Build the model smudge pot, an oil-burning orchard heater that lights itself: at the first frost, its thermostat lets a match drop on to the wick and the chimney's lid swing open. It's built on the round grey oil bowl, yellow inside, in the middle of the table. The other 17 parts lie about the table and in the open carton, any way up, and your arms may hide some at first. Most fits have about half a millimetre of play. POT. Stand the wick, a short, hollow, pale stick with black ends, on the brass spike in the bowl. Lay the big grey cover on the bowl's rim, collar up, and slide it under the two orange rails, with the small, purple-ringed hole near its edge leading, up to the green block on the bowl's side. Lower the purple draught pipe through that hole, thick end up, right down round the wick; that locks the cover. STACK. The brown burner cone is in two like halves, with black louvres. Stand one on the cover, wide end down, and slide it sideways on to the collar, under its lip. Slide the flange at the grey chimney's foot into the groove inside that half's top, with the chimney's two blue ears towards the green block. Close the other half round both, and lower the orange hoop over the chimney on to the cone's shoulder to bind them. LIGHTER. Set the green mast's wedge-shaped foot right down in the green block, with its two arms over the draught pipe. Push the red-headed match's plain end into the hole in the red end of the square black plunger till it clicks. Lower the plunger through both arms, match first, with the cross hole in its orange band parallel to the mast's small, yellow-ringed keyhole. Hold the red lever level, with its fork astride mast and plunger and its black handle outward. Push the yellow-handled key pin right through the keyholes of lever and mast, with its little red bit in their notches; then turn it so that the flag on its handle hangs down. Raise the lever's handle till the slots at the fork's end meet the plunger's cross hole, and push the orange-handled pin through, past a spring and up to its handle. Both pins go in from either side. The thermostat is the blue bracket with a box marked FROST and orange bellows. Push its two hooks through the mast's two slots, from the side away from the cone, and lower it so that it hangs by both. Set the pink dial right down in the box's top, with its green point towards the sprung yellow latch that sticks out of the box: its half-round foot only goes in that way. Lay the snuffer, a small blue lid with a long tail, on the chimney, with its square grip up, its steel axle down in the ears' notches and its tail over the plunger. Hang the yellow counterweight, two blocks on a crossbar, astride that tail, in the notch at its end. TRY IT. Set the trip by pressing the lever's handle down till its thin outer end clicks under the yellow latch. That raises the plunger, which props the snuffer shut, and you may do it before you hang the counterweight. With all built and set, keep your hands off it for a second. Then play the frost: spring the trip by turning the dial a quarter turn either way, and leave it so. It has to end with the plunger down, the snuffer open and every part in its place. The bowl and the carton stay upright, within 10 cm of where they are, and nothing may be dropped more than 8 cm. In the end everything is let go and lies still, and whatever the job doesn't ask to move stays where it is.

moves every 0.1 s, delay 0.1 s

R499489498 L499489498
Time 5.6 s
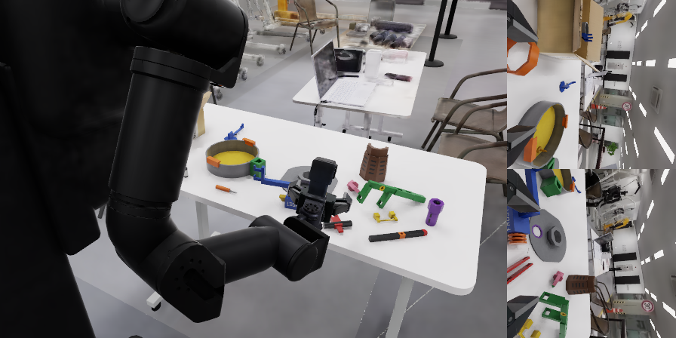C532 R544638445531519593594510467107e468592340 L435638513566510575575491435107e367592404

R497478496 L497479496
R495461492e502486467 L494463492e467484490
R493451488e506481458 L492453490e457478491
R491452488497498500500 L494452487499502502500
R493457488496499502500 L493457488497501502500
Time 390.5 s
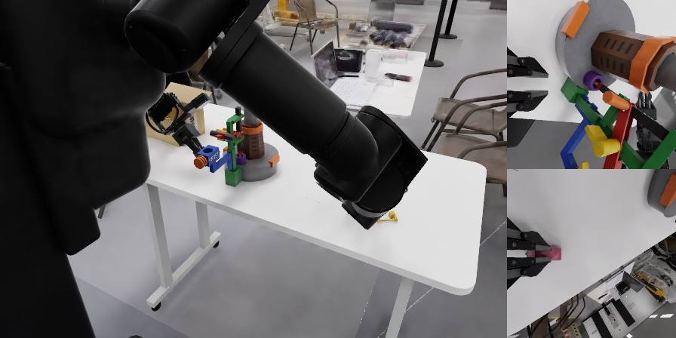C532 R571656472519546587568430522010e537573366 L468650496563565457484457411020e377552499

R501484500
R502479499
R502485499
R501495499
hold
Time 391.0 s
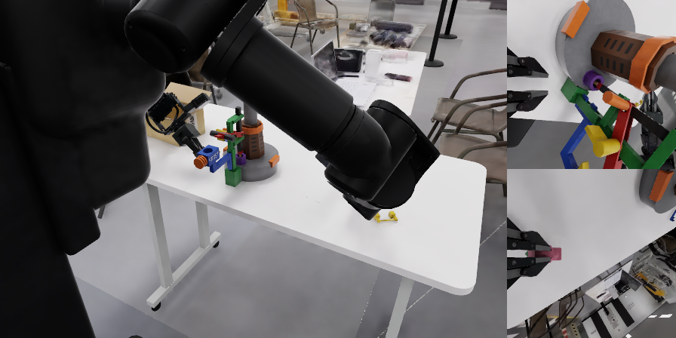C532 R571650472519545587568430522010e540569361 L468650496563565457484457411020e377552499

hold
R497489499499500499491 L495499492501502500500
R493479499498498497491 L490499483502504499500
R489468500499496496491 L487498477503506498500
R488464501498496496491 L485498476504508498500
R487462501498496496491 L485498475504509497500
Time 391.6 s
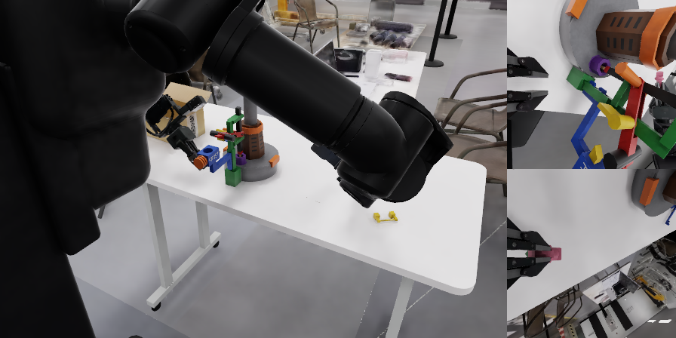C532 R567640471518548586564428527010e543564356 L463650487561565455475461411020e373551499

R493475502500497497491 L492499486503505498500
R493476501500497497491 L491500486503505498500
R490471500498497496491 L488499481505509497500
R487461502498496496491 L485500476505511497500
R493474502500498497491 L492499486503506498500
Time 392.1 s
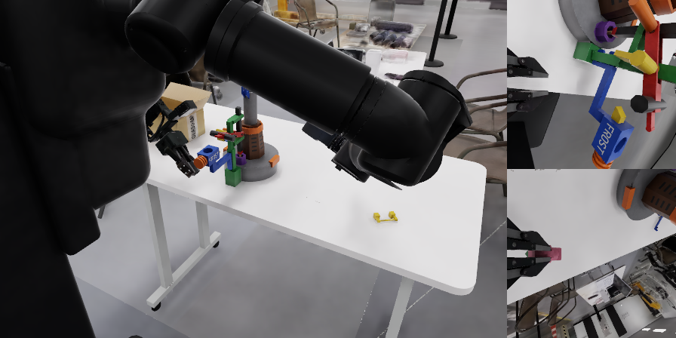C532 R561626472516550585558426533010e547555351 L457650478557566451461470413020e369550498

R494475502500498497491 L495499491502503499500
R490472500498497496491 L494499491503504499500
R488461502499495495491 L493499488503505498500
R493474502500497497491 L496499493502503499500
R493476501499497497491e501494494 L499500498
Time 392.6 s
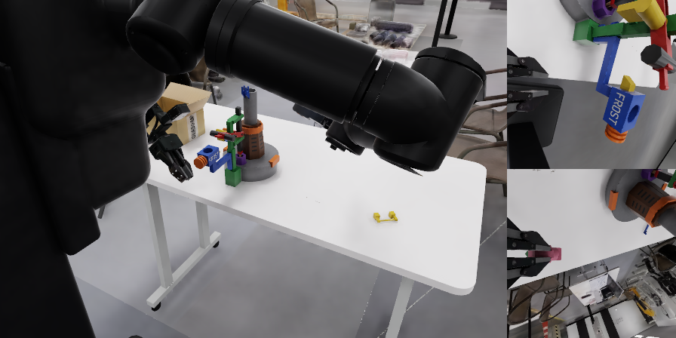C532 R556613472515551585552423537010e549549347 L454650473555567450454474415020e366549498

R489472500497496496491e501492493
R487466501499496495491
R482473500497494493491
R477477499495491490491
R472485498495489488491
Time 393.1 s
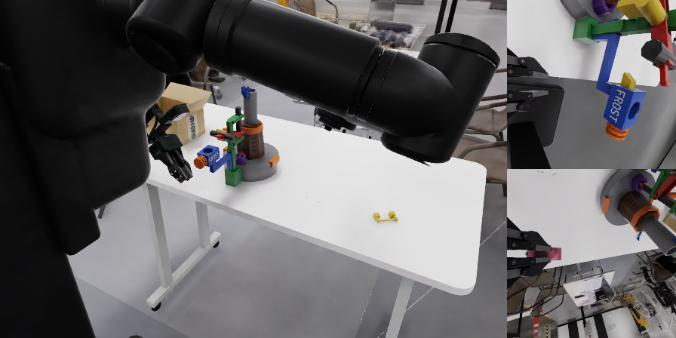C532 R548601471512556582539422548010e549545346 L454650473555567450454474415020e366549498

R471493497494489488491
R469499497492488488491
R468497499493488488491
R467497498494488488491
R467498498493488488491
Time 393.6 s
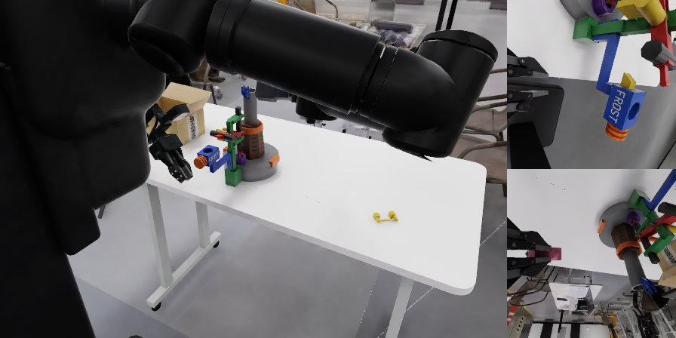C532 R533600469510564576510423564010e550545348 L454650473555567450454474415020e366549498

R467499498493488488491
R468498498493487488491
R468499498493487488491
R468498499493488488491
R466498498493488488491
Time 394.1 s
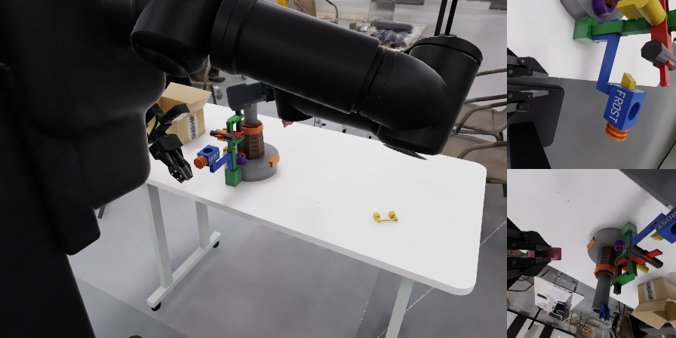C532 R518600467511573568479435573010e550549356 L454650473555567450454474415020e366549498

R466498498493487488491
R467498498493487488491
R468498499493487488491e496512524
R468498499493487488491e495513526
R468498499494488488491
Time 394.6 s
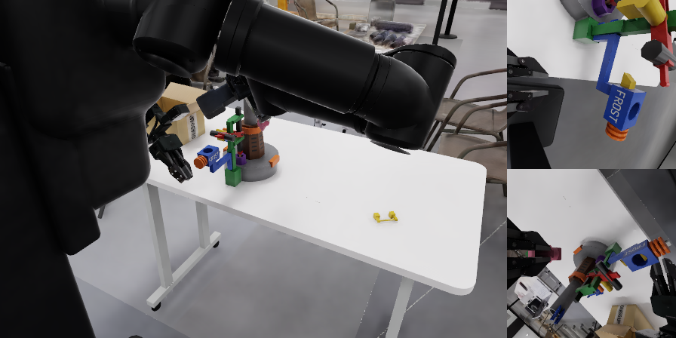C532 R502600465514580559450454573010e549553368 L454650473555567450454474415020e366549498

R469498499493488488491
R468499498493487488491
R469497500494487487491
R469498499493487487491
R469498499493487487491
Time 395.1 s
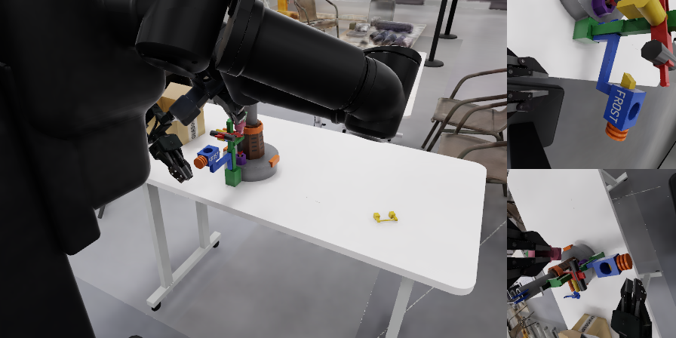C532 R487600463520584551427478565010e545557385 L454650473555567450454474415020e366549498

R469498499493488487491
R468501499494488488491
R470504498495489490491
R482504498496494494491e490489528
R488508499498497497491e494489520
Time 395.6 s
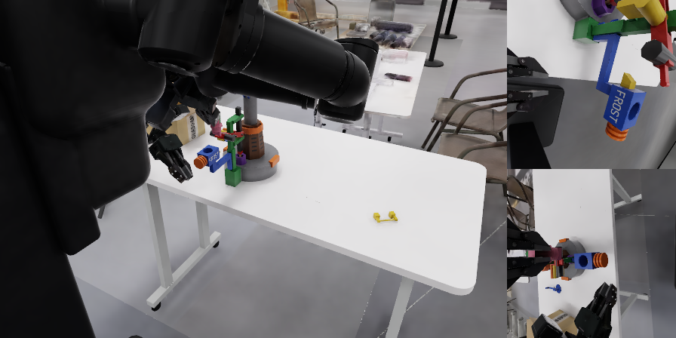C532 R473601461527585545415498553010e538558402 L454650473555567450454474415020e366549498

R492510500500498497491
R491513498499498498491
R492511498499498498491
R494508499e496493511
R496508499e498489511
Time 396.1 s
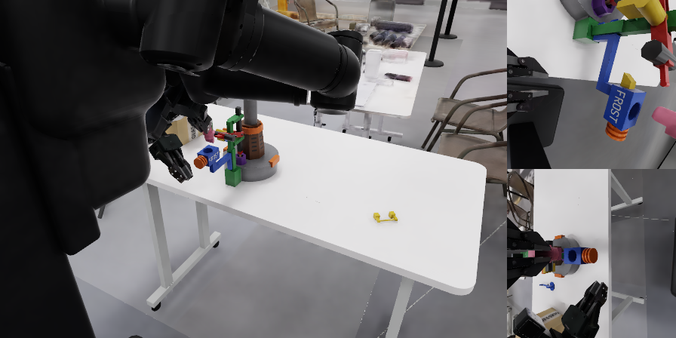C532 R470606460528585545414501551010e535556407 L454650473555567450454474415020e366549498

R500507501
R500507500
R499507500
R499507500e498493507
R499505500e499491508
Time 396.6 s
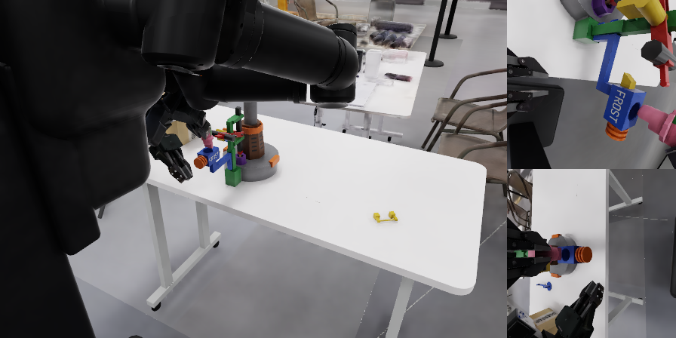C532 R469610460528585545414501550010e535554409 L454650473555567450454474415020e366549498

hold
hold
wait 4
R500499500
R499498500500499501491
R499500500
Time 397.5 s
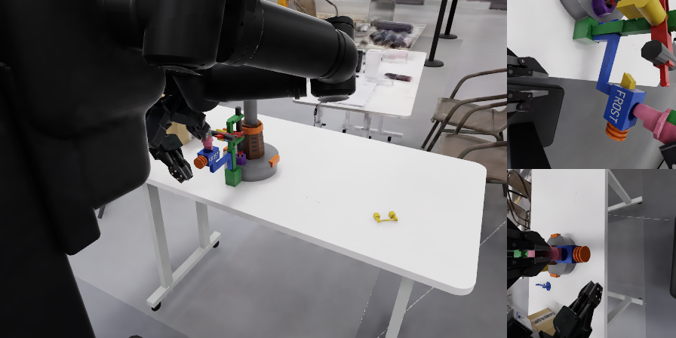C532 R469610460528584546413502550010e535552411 L454650473555567450454474415020e366549498

R501502500e501490504
R502505500e501489506
R501504500
R500506500
R501507500
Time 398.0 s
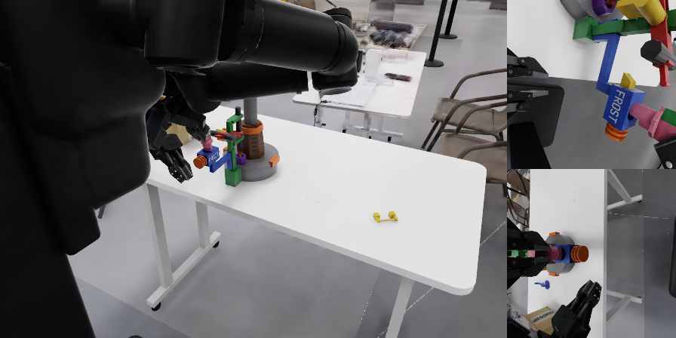C532 R469612460527584546413501549010e534549413 L454650473555567450454474415020e366549498

R500508500e499496504
R500508500e499494505
R501507501
R501505500
R501505500
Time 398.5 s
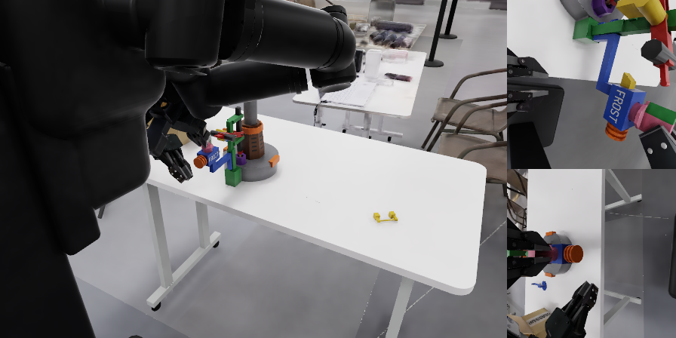C532 R469615460527584546413501549010e534549414 L454650473555567450454474415020e366549498

R500507500
R500506501e499496504
R500503500e499495504
hold
hold
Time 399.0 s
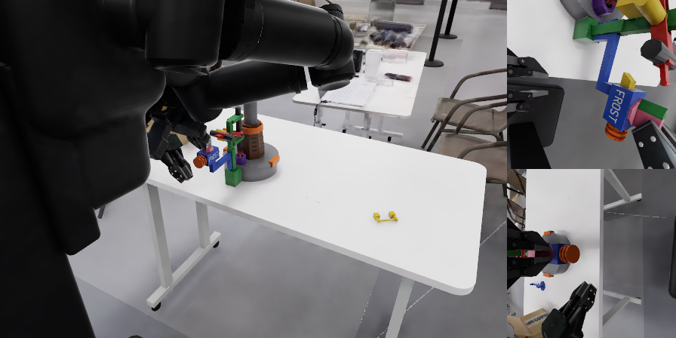C532 R469617460527584546413501549010e533548415 L454650473555567450454474415020e366549498

hold
hold
R501501500500500500514
R501501500500500500509
R501500500500500500507
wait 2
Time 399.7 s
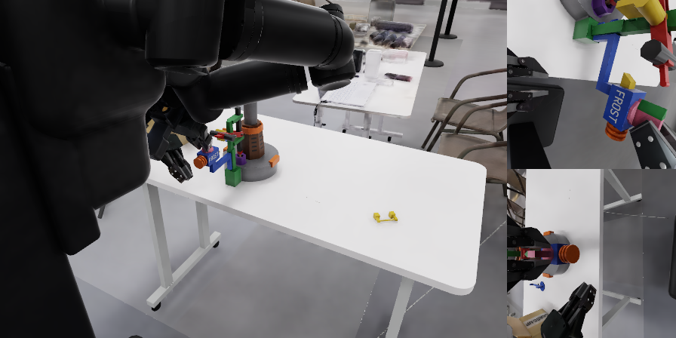C532 R469617460527584546413501549018e533548415 L454650473555567450454474415020e366549498

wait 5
R499494498 L502499507500496500507
R497489495 L504499514501492500507
R494480491 L507499525502486501505
R492474489 L509498531503482501500
R491478489 L510497532503481501500
R492485489e495488510 L510498531503481501500
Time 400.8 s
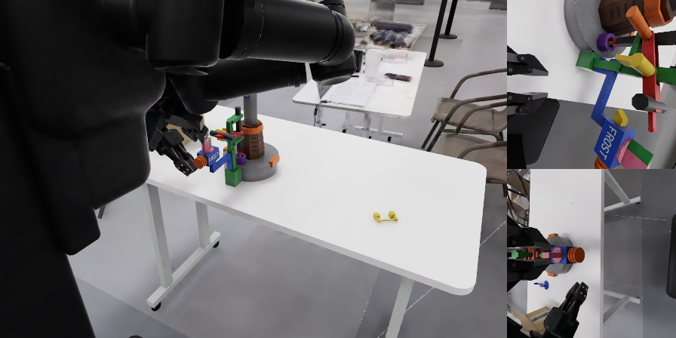C532 R466607455527585546413501549018e533545416 L459649488565570471482478404025e365548498

R495493494e495487510 L510498531503481501500
R498498498 L510498531502481501500
L510498531502482501500
L510498532503482501500
Re497490507 L510498532503481501500
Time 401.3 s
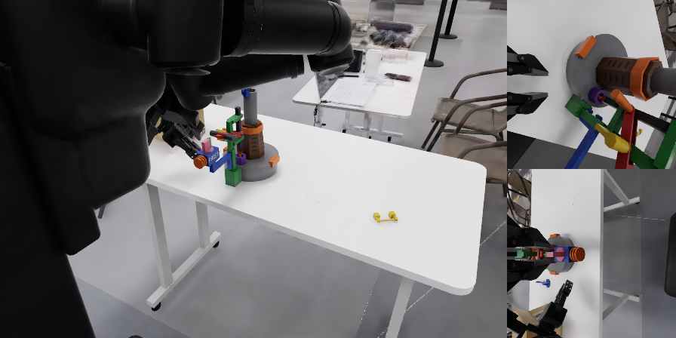C532 R466606454527584546413501549018e532542418 L463648504569572496513483402025e365548497

Re496488508 L510499531503481501500
L510499531503481501500
L511498531503482501500
L511498531503482501500
Re496489507 L511498531503481501500
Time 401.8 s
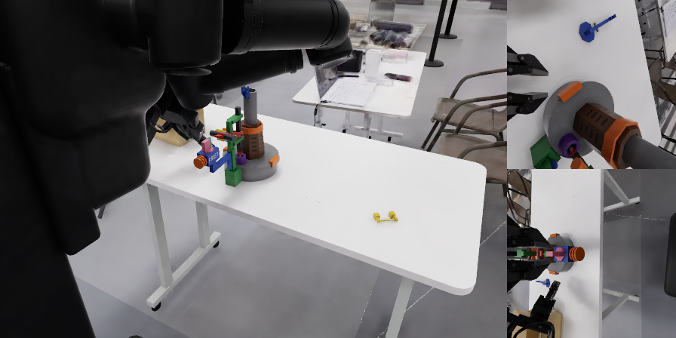C532 R466606454527585546413501549018e531539420 L468648523562574527549491413025e370551498

Re496487508 L511499531503481501500
L511499531503481500500
L511498531503481500500
L511499531502481501500e525506502
L511499531502482501500e528506501
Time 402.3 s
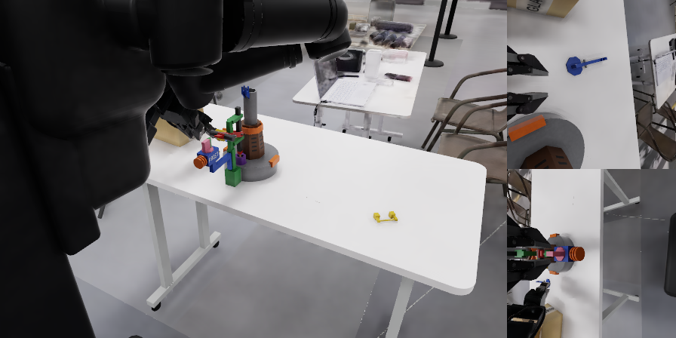C532 R466606454527584546413501549018e530537422 L473647540547573550576496435025e380555498

Re496490506 L511498529503484501500
Re496489506 L507498520502489500500
L506502514501493500500
L504504514501493501500
L505503513501493500500
